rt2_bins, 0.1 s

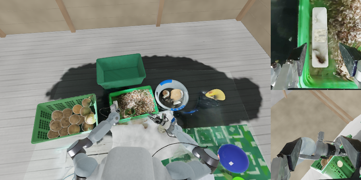R 431 -118 375, 37 88 30, 71 -6 -71, 63. L 550 214 163, 56 14 -82, 25 -97 0, 51. Camera 68 -21 1469, 48 2 -88, 3 -100 0

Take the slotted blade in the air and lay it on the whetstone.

1 128 128 128 128 128 128 93 128 128 128 128 128 128 125
